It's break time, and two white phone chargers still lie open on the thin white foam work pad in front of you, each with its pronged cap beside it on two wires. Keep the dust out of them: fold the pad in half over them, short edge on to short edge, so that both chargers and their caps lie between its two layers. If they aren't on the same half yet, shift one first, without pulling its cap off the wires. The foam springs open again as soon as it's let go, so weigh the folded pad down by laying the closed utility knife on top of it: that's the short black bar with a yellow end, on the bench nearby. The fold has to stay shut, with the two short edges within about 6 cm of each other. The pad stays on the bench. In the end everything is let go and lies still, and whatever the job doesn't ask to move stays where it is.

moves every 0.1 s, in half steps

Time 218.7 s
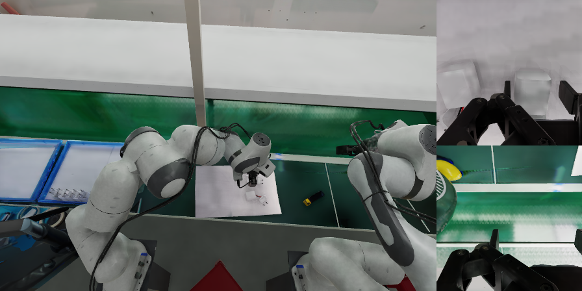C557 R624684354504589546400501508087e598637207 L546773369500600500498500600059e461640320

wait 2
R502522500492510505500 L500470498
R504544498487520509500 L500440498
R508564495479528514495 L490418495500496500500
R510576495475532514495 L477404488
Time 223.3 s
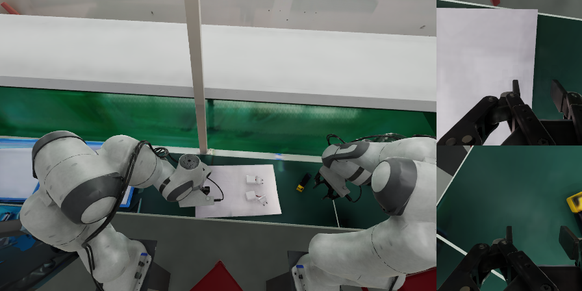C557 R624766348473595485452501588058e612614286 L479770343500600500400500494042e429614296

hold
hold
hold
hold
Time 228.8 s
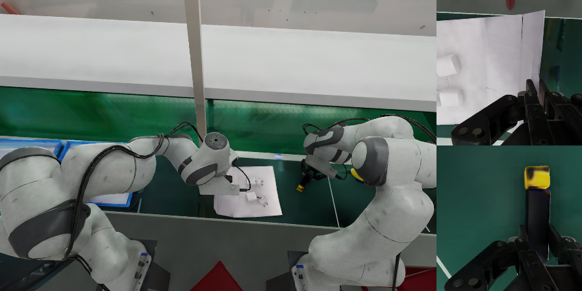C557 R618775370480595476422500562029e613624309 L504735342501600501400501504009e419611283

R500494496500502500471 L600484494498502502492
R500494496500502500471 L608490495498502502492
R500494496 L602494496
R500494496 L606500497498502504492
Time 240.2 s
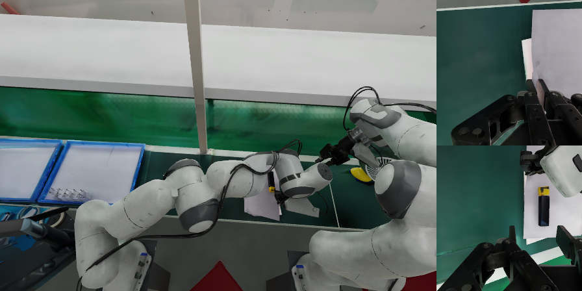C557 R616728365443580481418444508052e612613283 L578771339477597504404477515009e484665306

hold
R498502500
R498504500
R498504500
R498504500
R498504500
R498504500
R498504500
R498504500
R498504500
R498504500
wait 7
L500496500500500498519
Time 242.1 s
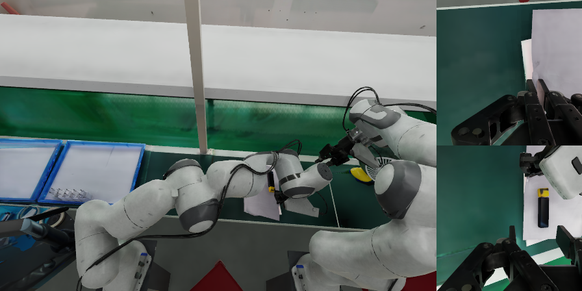C557 R616728365443580481418444508052e612613283 L578772339477597504404477515009e484665306

L500496500500500498519
L500496500500500498518
L502498500500500498510
L504474498498500496500
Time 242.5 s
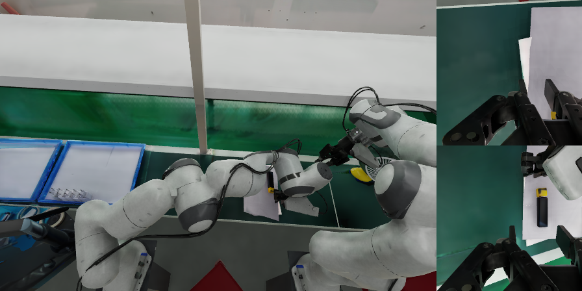C557 R616728365443580481418444508052e612613283 L577770339477597504404477515028e484663306

L508448497498500494500
L504422496497500492500
L500404496497500490500
L481394493495500484506
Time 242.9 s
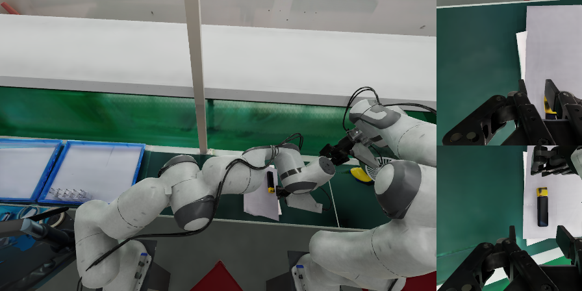C557 R616728365443580481418444508052e612613283 L579760340481598505403481515029e481657306

L465388491492500481506
L449388490490500477509
L439386489490500475505
L433386487490498473509
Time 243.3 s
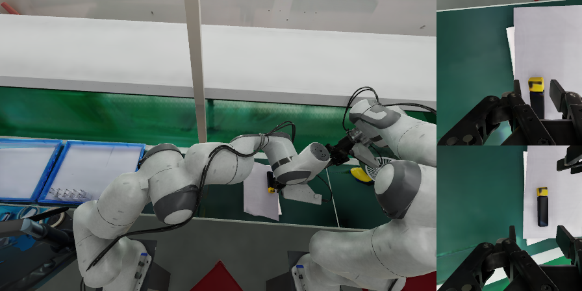C557 R616728365443580481418444508052e612613283 L575743341493600503402492516040e470641305

L433386485490498473505
L448422482492498481500
L465456483495498488500
L484486481495500492500
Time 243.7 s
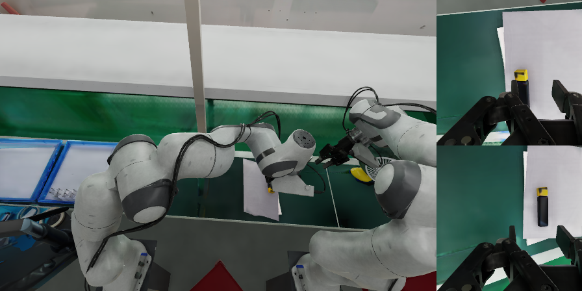C557 R616728365443580481418444508052e612613283 L567730341501600502401501516045e458629303

L501504482494500495500
L509508487494500495500
L513504491494498496500
L514498497496498496500
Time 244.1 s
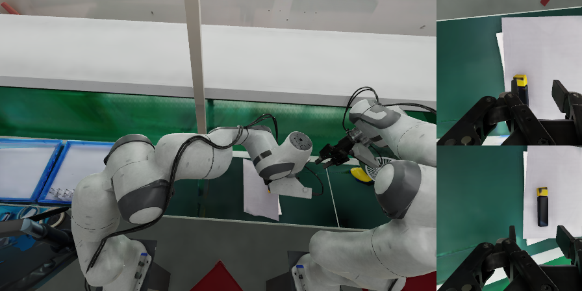C557 R616728365443580481418444508052e612613283 L566731339502600501401502516045e457627302

L512496499
L510498501
L508498501
L506498502
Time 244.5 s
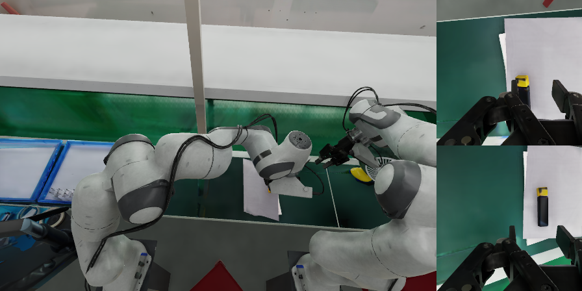C557 R616728365443580481418444508052e612613283 L566731339503600500401503516045e457627302

L506498502
L506500502
L504502502
L502504500
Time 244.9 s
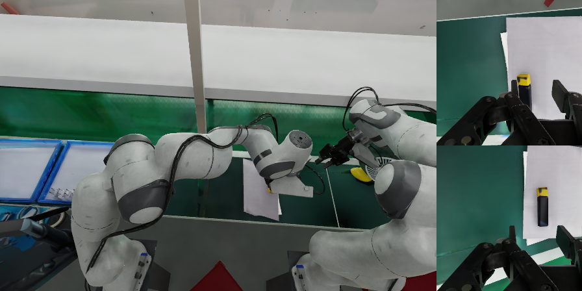C557 R616728365443580481418444508052e612613283 L567730339504600500401504516045e457628302

L500506500
L500504500
hold
hold
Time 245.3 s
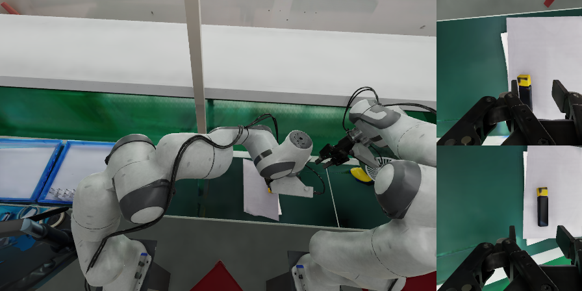C557 R616728365443580481418444508052e612613283 L567731339504600500401504516045e457628302

hold
hold
hold
hold
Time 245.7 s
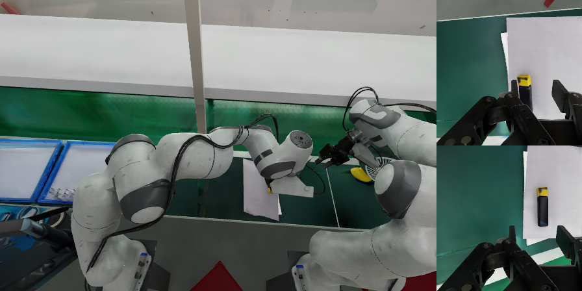C557 R616728365443580481418444508052e612613283 L567731339504600500401504516045e457628302

hold
hold
hold
hold
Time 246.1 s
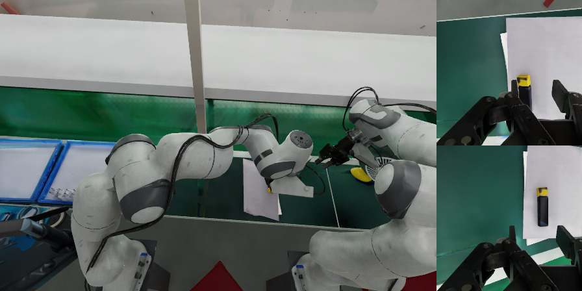C557 R616728365443580481418444508052e612613283 L567731339503600500401503516045e457628302

hold
hold
hold
hold
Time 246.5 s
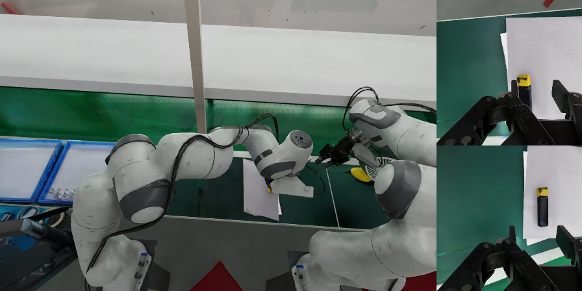C557 R616728365443580481418444508052e612613283 L567731339503600500401503516045e457628302

hold
hold
hold
hold
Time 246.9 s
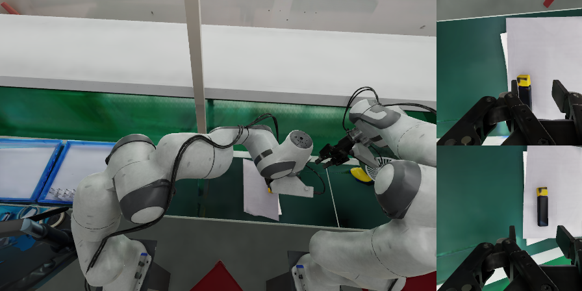C557 R616728365443580481418444508052e612613283 L567731339503600500401503516045e457628302

done
